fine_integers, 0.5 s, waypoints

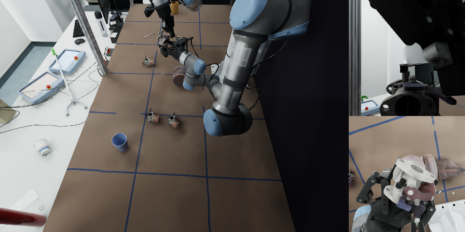R 424 112 418, -33 10 -94, -27 -96 -1, 7. L 479 96 348, 70 -71 0, -71 -70 0, 66. Camera 364 1093 1017, 3 -56 -83, -100 -4 -1
42404,11197,41778,-30088,4033,5357,652,47925,9584,34761,17546,-7288,17580,6585

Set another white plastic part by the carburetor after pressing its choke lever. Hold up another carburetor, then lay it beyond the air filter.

42176,11086,41168,-30137,4077,5394,6,47923,9583,34768,17541,-7295,17564,2638
